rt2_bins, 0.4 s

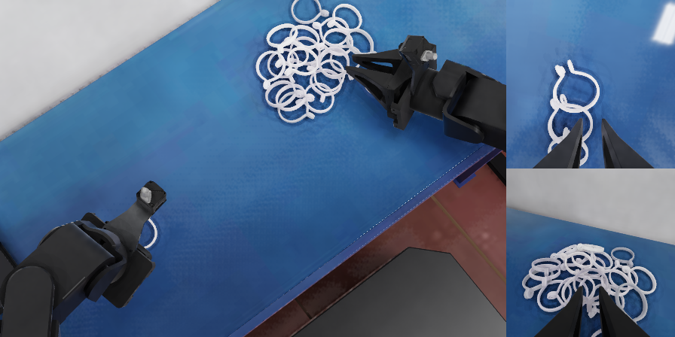R 541 -189 50, 87 38 -30, 40 -92 0, 16. L 514 202 25, 4 -21 -98, -97 -26 2, 19. Base. Camera 328 142 885, 21 -15 -97, -59 -80 0

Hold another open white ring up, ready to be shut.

0 125 129 126 128 130 129 206 127 128 124 128 128 128 210 128 128 128
